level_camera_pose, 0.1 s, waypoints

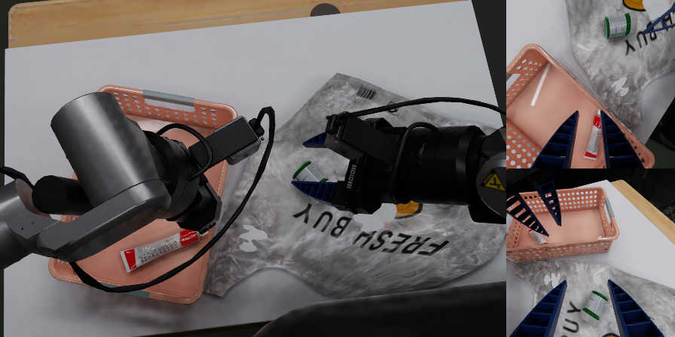R 74 786 245, -74 64 21, 29 2 96, 53. L -64 796 212, 24 95 17, 57 0 -82, 29. Camera 920, 0 96 29, 100 0 0
R519697311426564521529502596053 L484699303524595517557500418029

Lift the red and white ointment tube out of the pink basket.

R516692315420560508510501599049 L471699294525596515552500415039
